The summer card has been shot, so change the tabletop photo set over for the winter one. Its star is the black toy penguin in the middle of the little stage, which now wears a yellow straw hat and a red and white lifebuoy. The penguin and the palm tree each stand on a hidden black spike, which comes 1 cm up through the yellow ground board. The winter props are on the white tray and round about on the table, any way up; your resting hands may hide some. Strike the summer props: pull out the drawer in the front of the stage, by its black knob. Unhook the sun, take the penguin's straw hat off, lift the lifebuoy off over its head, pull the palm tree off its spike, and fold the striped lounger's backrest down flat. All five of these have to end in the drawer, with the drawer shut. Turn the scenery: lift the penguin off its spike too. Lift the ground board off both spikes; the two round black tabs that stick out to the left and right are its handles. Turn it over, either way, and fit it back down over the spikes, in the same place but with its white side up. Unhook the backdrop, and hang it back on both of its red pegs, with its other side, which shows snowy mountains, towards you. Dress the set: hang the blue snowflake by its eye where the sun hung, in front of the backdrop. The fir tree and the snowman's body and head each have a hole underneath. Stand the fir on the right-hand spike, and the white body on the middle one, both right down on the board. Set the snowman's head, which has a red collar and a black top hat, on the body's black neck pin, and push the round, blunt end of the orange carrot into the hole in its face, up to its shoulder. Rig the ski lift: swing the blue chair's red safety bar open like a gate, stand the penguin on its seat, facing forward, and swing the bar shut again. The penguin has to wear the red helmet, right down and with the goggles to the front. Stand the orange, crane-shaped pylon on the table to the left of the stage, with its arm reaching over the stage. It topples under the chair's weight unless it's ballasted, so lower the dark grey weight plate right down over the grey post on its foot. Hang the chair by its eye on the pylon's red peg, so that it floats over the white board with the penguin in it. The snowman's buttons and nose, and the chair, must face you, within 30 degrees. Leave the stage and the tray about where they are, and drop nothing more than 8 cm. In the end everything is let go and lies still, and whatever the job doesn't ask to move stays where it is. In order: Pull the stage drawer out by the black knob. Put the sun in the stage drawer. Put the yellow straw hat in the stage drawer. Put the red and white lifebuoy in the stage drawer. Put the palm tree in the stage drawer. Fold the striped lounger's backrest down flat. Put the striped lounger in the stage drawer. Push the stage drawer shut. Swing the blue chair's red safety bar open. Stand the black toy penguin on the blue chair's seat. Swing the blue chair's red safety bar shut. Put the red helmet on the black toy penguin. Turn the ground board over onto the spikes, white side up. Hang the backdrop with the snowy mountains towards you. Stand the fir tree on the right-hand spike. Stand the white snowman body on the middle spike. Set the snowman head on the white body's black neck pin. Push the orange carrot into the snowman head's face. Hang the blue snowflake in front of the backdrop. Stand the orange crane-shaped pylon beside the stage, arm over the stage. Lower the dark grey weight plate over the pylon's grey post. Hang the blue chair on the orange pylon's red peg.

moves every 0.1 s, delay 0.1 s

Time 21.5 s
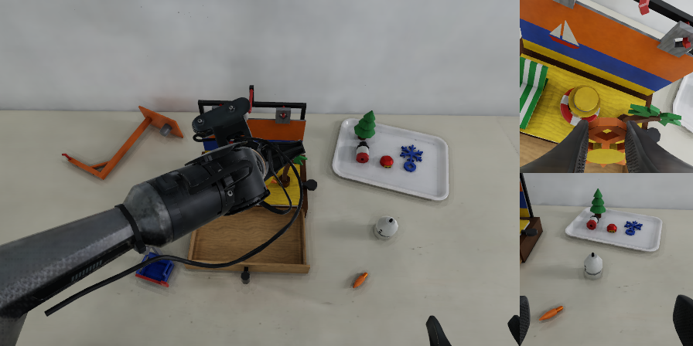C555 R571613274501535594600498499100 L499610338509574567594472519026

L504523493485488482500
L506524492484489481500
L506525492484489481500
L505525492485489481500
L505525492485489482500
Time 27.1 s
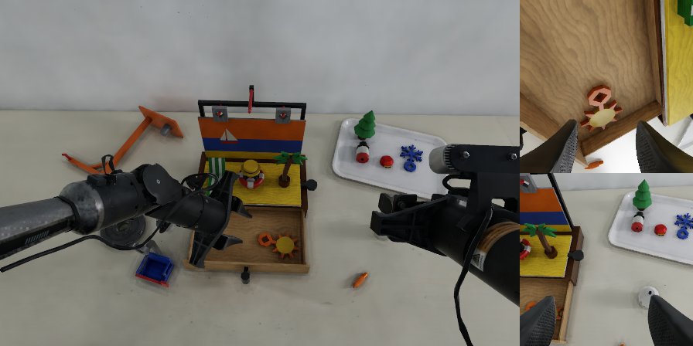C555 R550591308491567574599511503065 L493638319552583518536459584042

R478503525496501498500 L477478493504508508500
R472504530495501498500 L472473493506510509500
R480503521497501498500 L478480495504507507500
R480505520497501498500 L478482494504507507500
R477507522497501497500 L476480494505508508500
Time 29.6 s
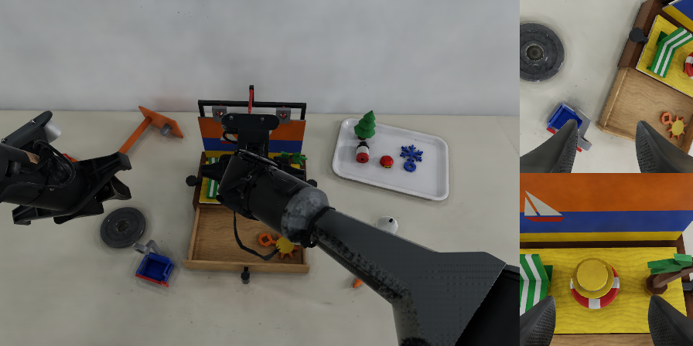C555 R500622342502578563600502495065 L445605315524590536589465528042

R495508508 L479493495505507508500
R497502504 L483494496504506506500
R498497503 L484495496503505506500
R499496502 L485494497504505506500
R499496502 L487494497503505505500
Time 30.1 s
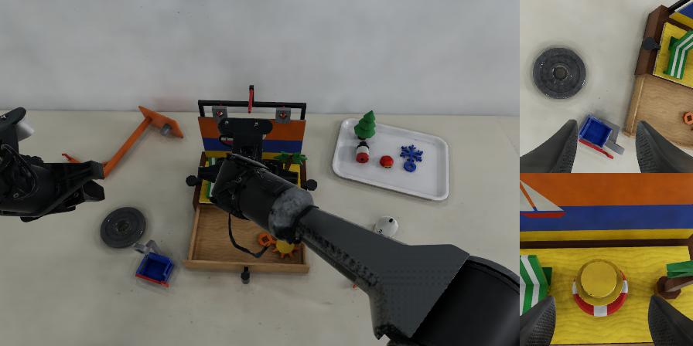C555 R499626343503578563600501494065 L437603315520589540594471518042

R499497502 L488495497503504504500
R499497501 L489495497503504504500
L490495497503503503500
L490494498503503503500
L493495498502502502500
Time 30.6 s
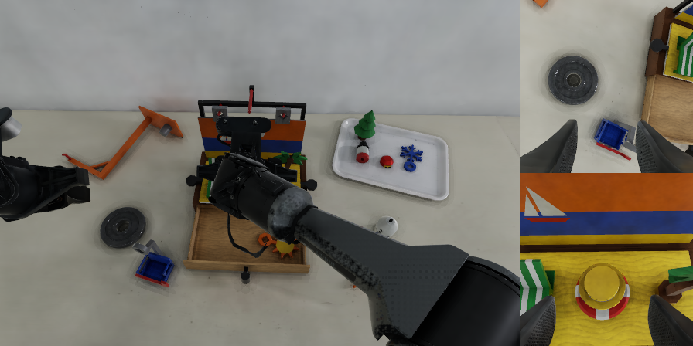C555 R498625344503577564600501494065 L432602314518589543596475511042

L496495499
L499496499
L500497499
L500497499
L500497499
L500497499
L500498499
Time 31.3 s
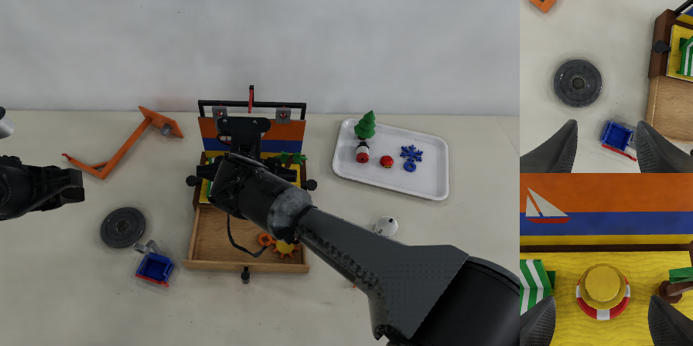C555 R498625344503577564600501494065 L431601314517588544597477509042

hold
hold
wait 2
R500506506502500499500
R500510511504500499500
R501510510504500499500
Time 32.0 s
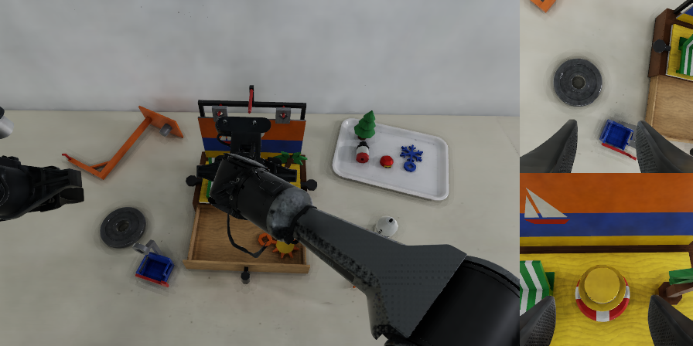C555 R498625345504576565600500494065 L431601314517588544597477509042

R500509510
R499508509
R499509508
R499508509
R500506510
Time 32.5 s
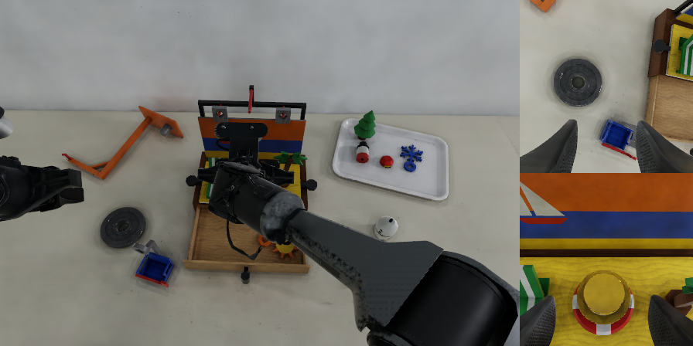C555 R498630347505575566600499494065 L431601314517588544597477509042

R501505510
R502503509
R502502507
R501502507
R501501506
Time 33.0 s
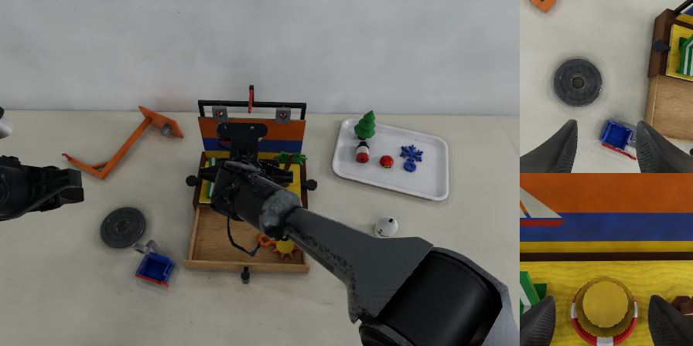C555 R498632349505575566600499494065 L431601314517588544597477509042

R501500505
R502500504
R502500504
R502500504500499501495
R502500503500500500495
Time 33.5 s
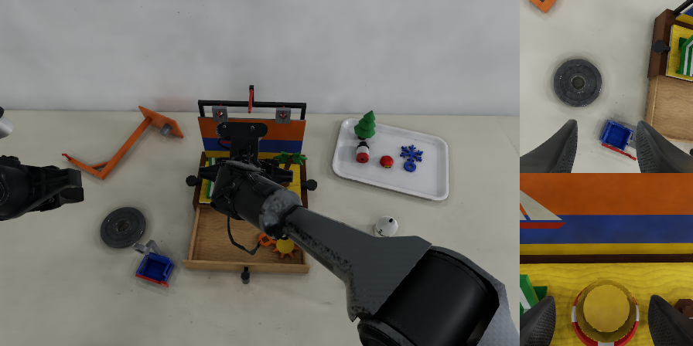C555 R498632350504574567600500494063 L431601314517588544597477509042

R501500501500500500492
R500500500500500500492
R500500500500500500492
R499500500500500500492
R500501500500500500492
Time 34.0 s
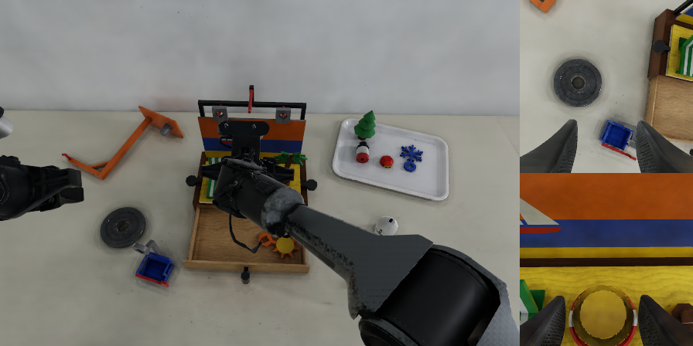C555 R498632351504574567600500494049 L431601314517588544597477509042

R500500500500500500492
R500500500500500500492
R500500500500500500492
R500500500500500500492
R500500500500500500495
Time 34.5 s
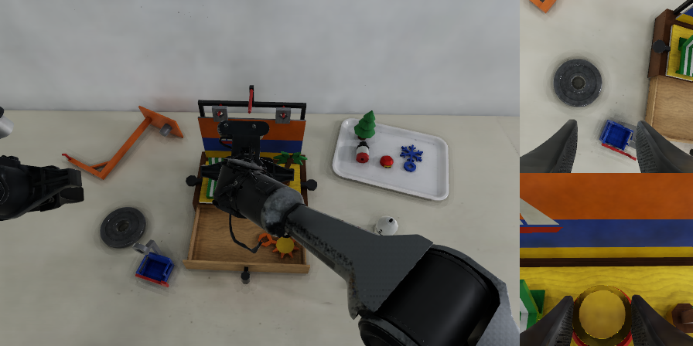C555 R498632351504574567600500494039 L431601314517588544597477509042

R500500500500500500495
R500500500500500500506
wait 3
R500494500
R500489500
R500484499
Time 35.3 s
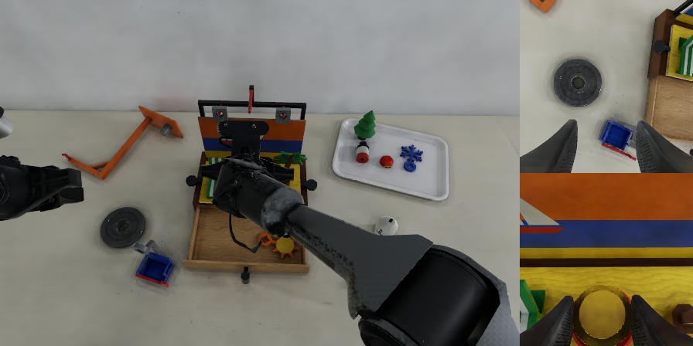C555 R498631351504574567600500495039 L431601314517588544597477509042

R501481498
R500480489
R497482480
R495495470498501501500
R491509461
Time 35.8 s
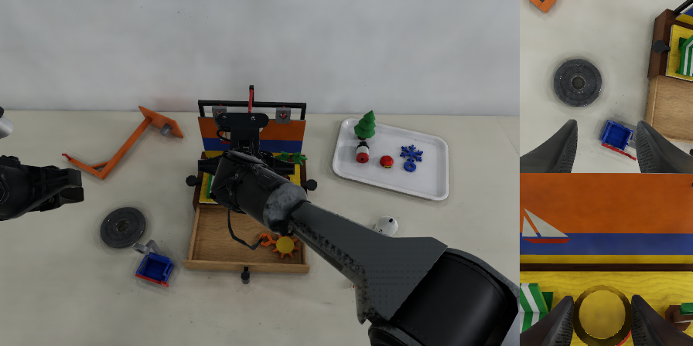C555 R497626349503574567600500495039 L431601314517588544597477509042

R493513465
R494520470498501500500
R495524473
R495523477
R494523480
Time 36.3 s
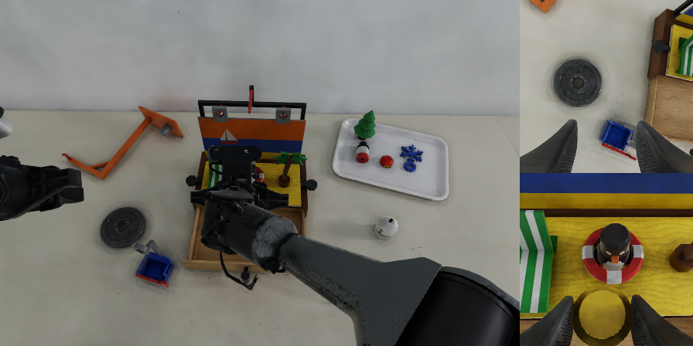C555 R495633337505576565600499494039 L431601314517588544597477509042

R494523483
R496522488
R498521491499499500500
R499521494
R500521496
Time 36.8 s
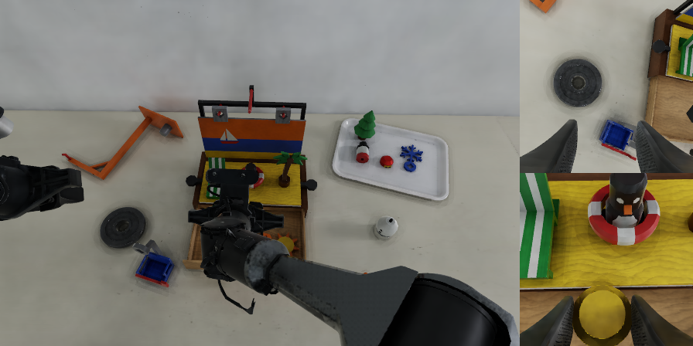C555 R493642332503576565600502494039 L431601314517588544597477509042

R500520496
R501518496
R501515496
R501513496
R501512496
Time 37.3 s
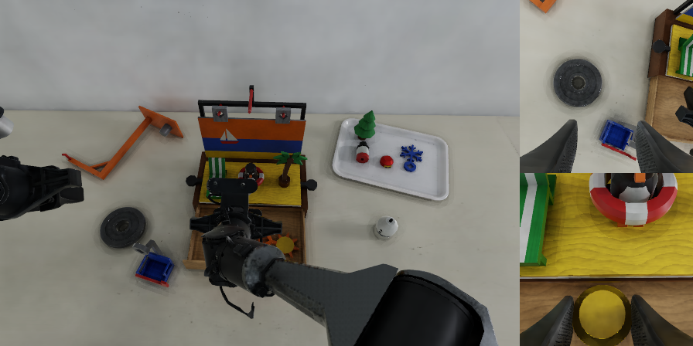C555 R492648332502576565600502495039 L431601314517588544597477509042

R502512496
R502513496
R502510496
R502507496
R502505496
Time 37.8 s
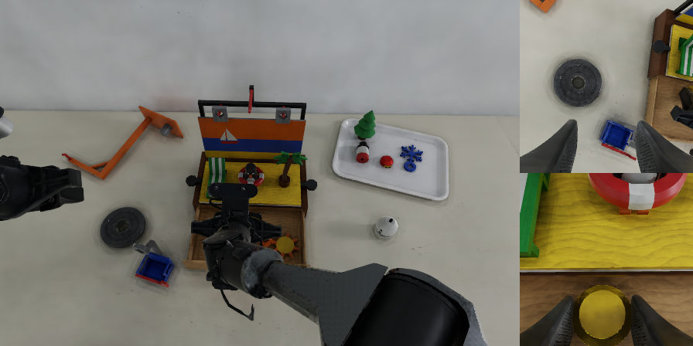C555 R492651332502576565600502495039 L431601314517588544597477509042

R502504496
R502504496
R502504496
R501503497
R500502498
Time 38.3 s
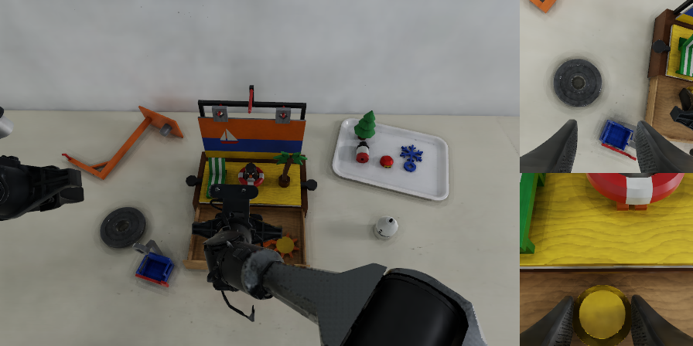C555 R493652332502576565600502495039 L431601314517588544597477509042

hold
hold
hold
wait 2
R501500500500501499517
R501500500500501499517
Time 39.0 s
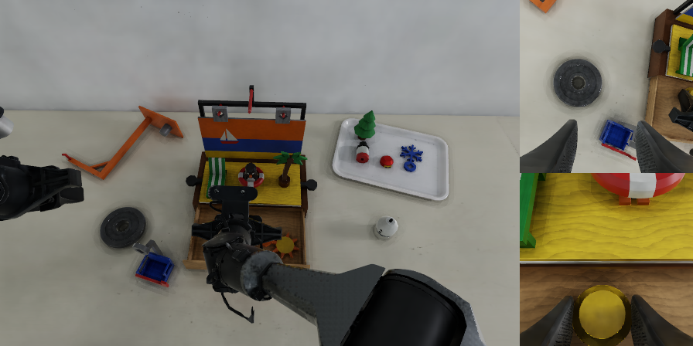C555 R492652331502576565600501495043 L431601314517588544597477509042

R501500500500501499510
hold
R499498501
R499498501
R499490493
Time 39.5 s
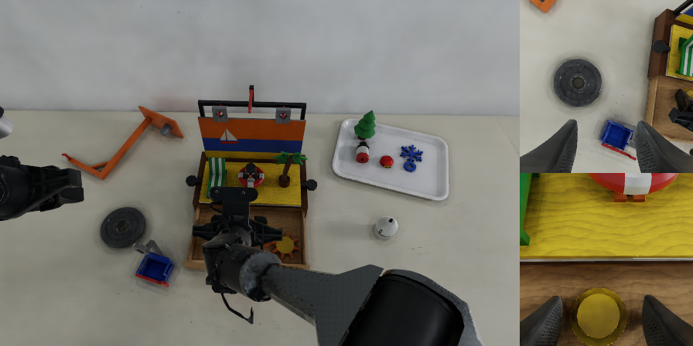C555 R493653331504576565600500494056 L431601314517588544597477509042

R499482485500499501500
R499472483
R501465485
R505458499500500500518
R509452511500500500518
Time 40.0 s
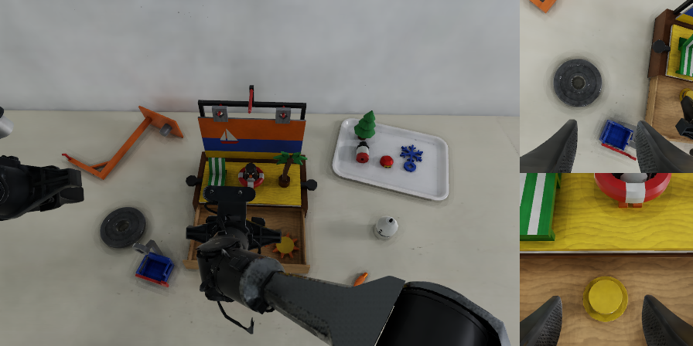C555 R492644327502576565600501495061 L431601314517588544597477509042

R510459523500500500509
R511468530
R512478530
R511483525
R508488518
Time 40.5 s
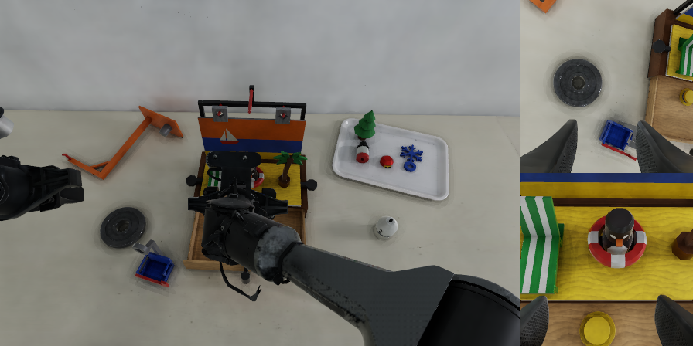C555 R495632334502576564600501496074 L431601314517588544597477509042

R506494515
R505498514
R504499513
R504500513
R504499513
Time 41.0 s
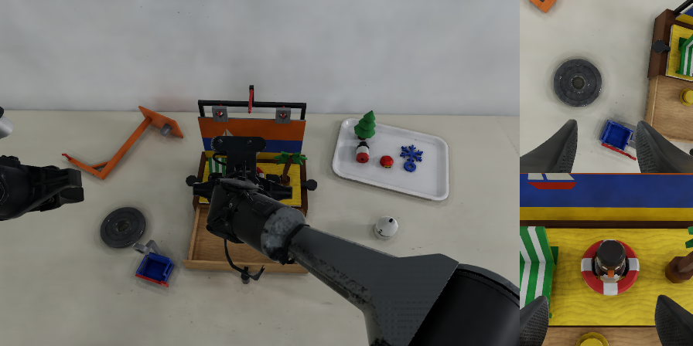C555 R496630339502577564600501496074 L431601314517588544597477509042

R504499513
R504499513501501500500
R503499509
R503499506
R503499505
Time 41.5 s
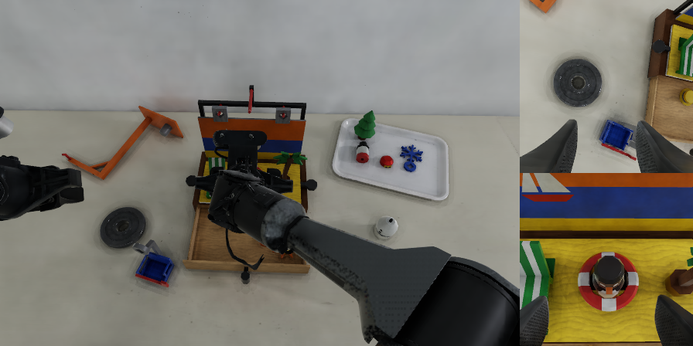C555 R497630343503577564600501495074 L431601314517588544597477509042

R503498505
R503498504
R503498504
R501499502
R500499501
hold
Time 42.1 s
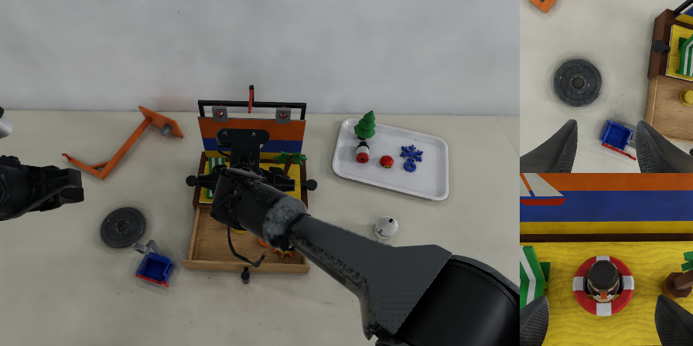C555 R498630344503576564600501494074 L431601314517588544597477509042

hold
R501504505
R501508510500499499500
R501512513
R500514513
R499511510
R497509508
R497507507
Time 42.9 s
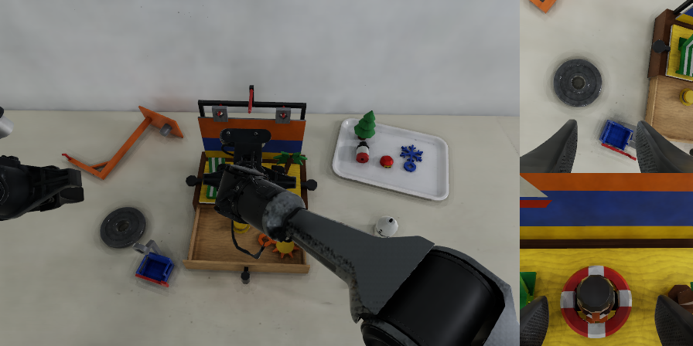C555 R499635347505577564600499494074 L431601314517588544597477509042

R497506507
R497505506
R497505506
R497504505
R497504504
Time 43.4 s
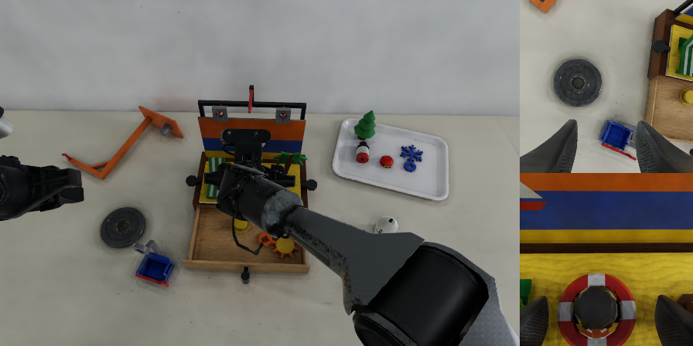C555 R499638350505577564600499494074 L431601314517588544597477509042

R498503504
R498502503
R498501502
R497500502
R497500501
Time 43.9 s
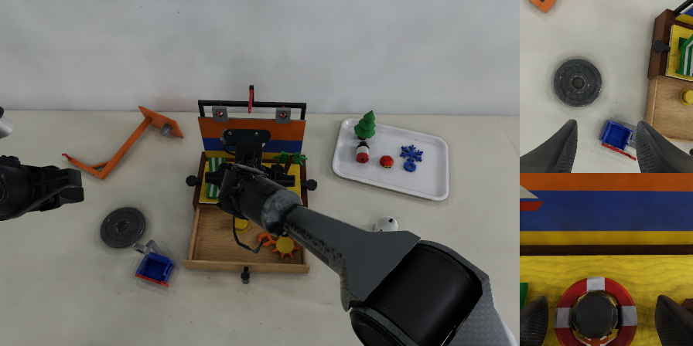C555 R499639351505577564600499494074 L431601314517588544597477509042

R497500501501499501495
R498501500501499500495
R499501500500499500492
R500501499500500500492
R500502499499500500492
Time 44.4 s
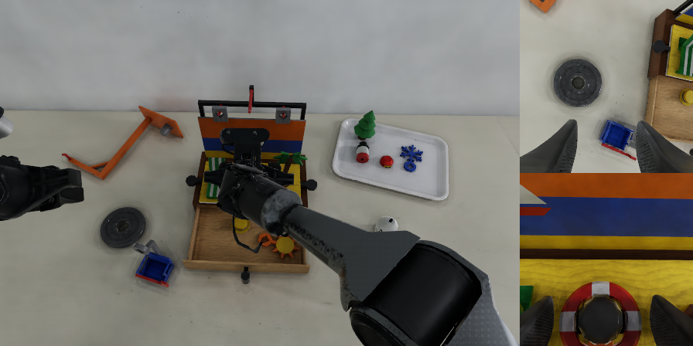C555 R499638351504576565600499496065 L431601314517588544597477509042

R500502499499500501492
R500502499499500500492
R500501499500500500492
R501501499500500500492
R501501499500501500492
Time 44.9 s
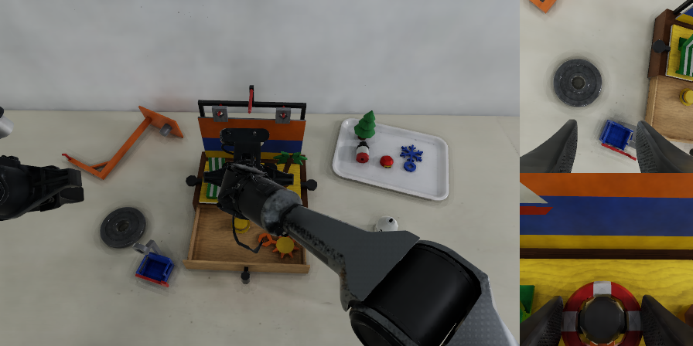C555 R498638351503576565600500496054 L431601314517588544597477509042

R501501499500500500495
R501501499500500500495
R501501499500500500506
hold
hold
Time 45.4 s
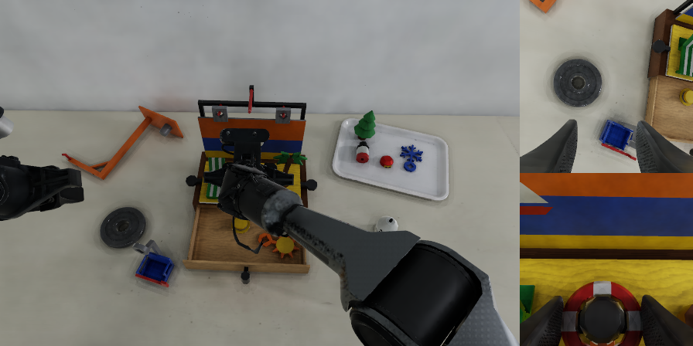C555 R498638351503576565600500496053 L431601314517588544597477509042

hold
R501493499
R501485500
R501479500
R500471501
R499465503
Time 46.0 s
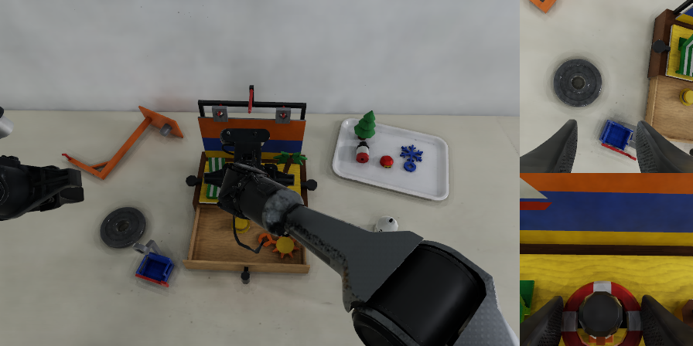C555 R499637350503577564600499496053 L431601314517588544597477509042

R499463503
R497466496
R496470490
R492480477
R489491465
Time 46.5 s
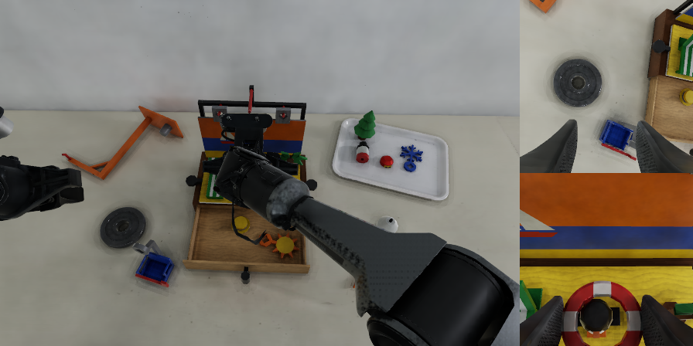C555 R500629350504577564600499495053 L431601314517588544597477509042

R489497467
R489505470
R490512471
R489515471
R487519472502500502500
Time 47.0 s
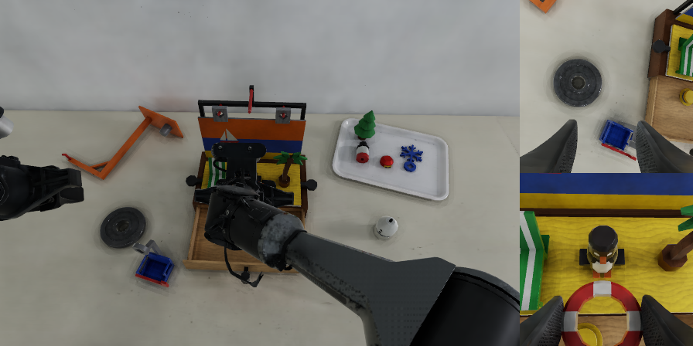C555 R497632337506577563600498494053 L431601314517588544597477509042

R487519476502499502500
R489514483502499502500
R491514487
R492514489
R493515493
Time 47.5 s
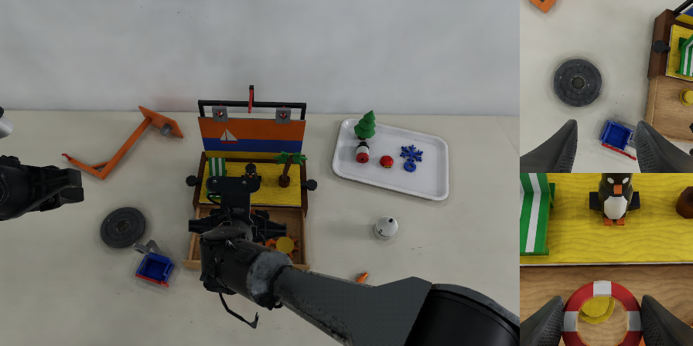C555 R494641326504577564600500494053 L431601314517588544597476509042

R493515497
R494510499
R495508500
R495506500
R494507500
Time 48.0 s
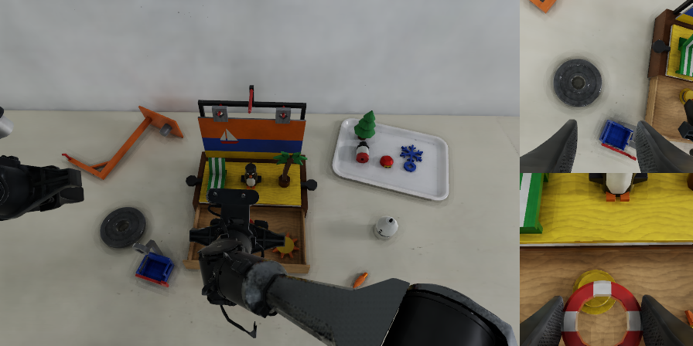C555 R494646325504577564600500494053 L431601314517588544597476509042

R495507500
R495508500
R495507500
R495504500
R495501500
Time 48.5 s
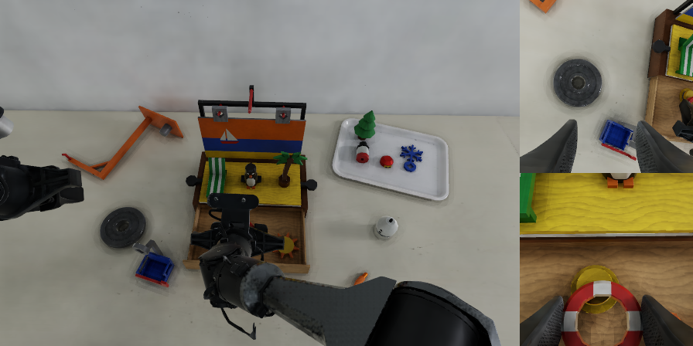C555 R494650325504577564600500494053 L431601314517588544597476509042

R495499500
R495499500
R496499500
R497499500
R497499500
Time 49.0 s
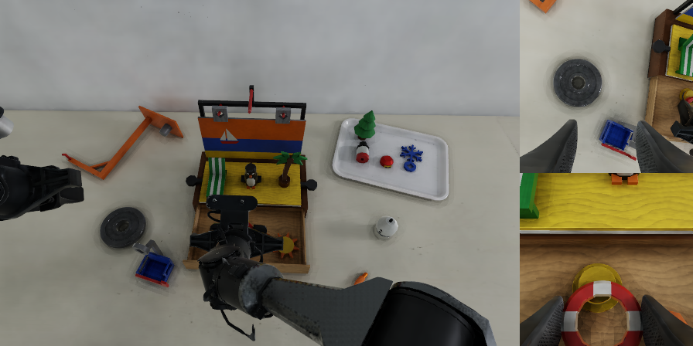C555 R493650325504576565600499495053 L431601314517588544597476509042

R498499500
hold
hold
hold
hold
R500499501500501500517
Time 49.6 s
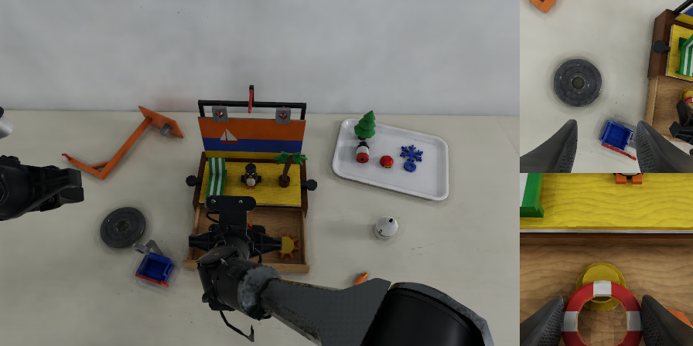C555 R492650325503576565600500495053 L431601314517588544597476509042

R500499501500501500517
R501499500500500500510
hold
R502501499
R502501499
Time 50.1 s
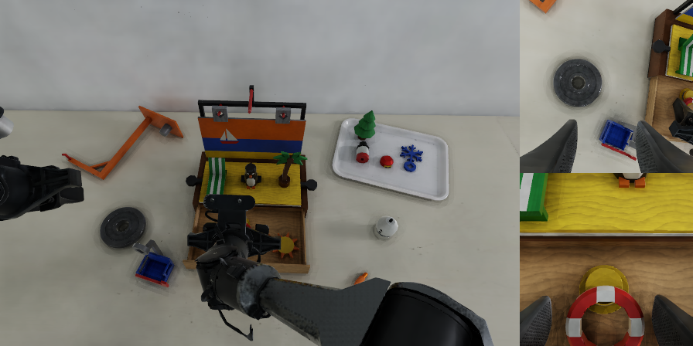C555 R492650325503576565600500495070 L431601314517588544597476509042

R502501499
R502493492
R502485485
R502477480498499501500
R502473478497498502500
R504473478494495506495
R505474478490493509495
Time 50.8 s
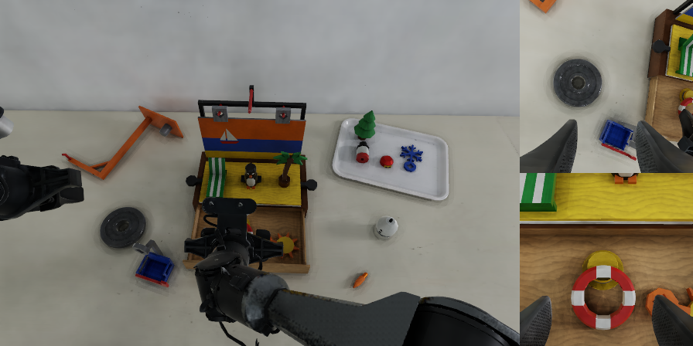C555 R492644319501578563600502496069 L431601314517588544597476509042

R499475479489490514492
R493476482490488517492
R486479486493487519492
R480481488495486520492
R473485491498486520492
